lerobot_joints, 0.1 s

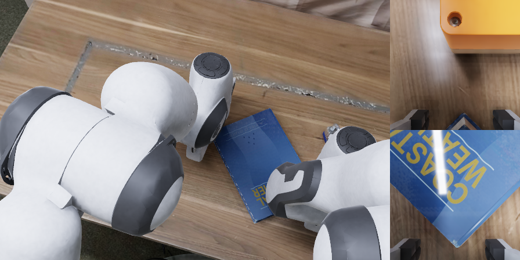R joints 20 26 -9 -141 13 166 -38, 462 -187 29, 0 -2 -100, 99 -15 0, 61. L joints -20 37 4 -118 -5 155 -49, 558 93 26, 0 -1 -100, 99 -13 0, 61. Camera 71 8 1038, 43 11 -90, 24 -97 0
{"right_j1.pos": 19.8, "right_j2.pos": 25.8, "right_j3.pos": -9.0, "right_j4.pos": -141.0, "right_j5.pos": 13.1, "right_j6.pos": 166.1, "right_j7.pos": -37.6, "right_grip.pos": 79, "left_j1.pos": -19.6, "left_j2.pos": 36.6, "left_j3.pos": 3.6, "left_j4.pos": -118.3, "left_j5.pos": -5.4, "left_j6.pos": 154.7, "left_j7.pos": -49.2, "left_grip.pos": 78}

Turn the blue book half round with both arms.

{"right_j1.pos": 17.7, "right_j2.pos": 27.9, "right_j3.pos": -7.2, "right_j4.pos": -139.3, "right_j5.pos": 13.9, "right_j6.pos": 166.5, "right_j7.pos": -39.5, "right_grip.pos": 80, "left_j1.pos": -19.5, "left_j2.pos": 37.5, "left_j3.pos": 3.6, "left_j4.pos": -117.5, "left_j5.pos": -5.4, "left_j6.pos": 154.9, "left_j7.pos": -49.1, "left_grip.pos": 80}
